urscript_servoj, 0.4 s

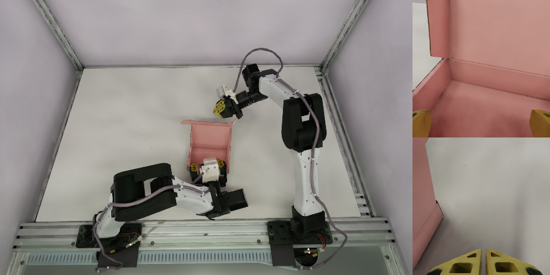R joints 14 133 107 -58 -63 -84, 415 -48 104, -18 88 -45, 98 19 -1, 0. L joints -78 121 59 -13 -77 -76, 231 -11 52, 97 13 -22, 15 -99 4, 70. Camera -112 -5 852, 49 -1 -87, -2 -100 0
servoj([0.2472, 2.3292, 1.8667, -1.0066, -1.0979, -1.4621]) # right
rq_move(255) # right
servoj([-1.3669, 2.1039, 1.0356, -0.2213, -1.3429, -1.3266]) # left
rq_move(64) # left

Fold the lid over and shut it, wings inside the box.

servoj([-1.3658, 2.0517, 1.0566, -0.3078, -1.3307, -1.3369]) # left
